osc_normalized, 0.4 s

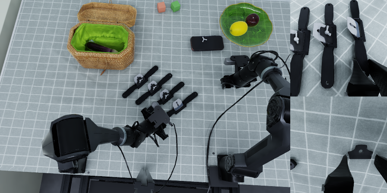R 335 -327 20, 1 7 -100, 13 -99 -7, 55. L 174 -37 16, 44 -52 -73, -76 -65 0, 24. Camera -4 32 878, 30 1 -95, 5 -100 0

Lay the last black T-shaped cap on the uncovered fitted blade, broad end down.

[0.000, 0.001, -0.019, 0.000, 0.000, 0.000, -0.10, 0.000, 0.000, 0.000, 0.000, 0.000, 0.000, 0.98]
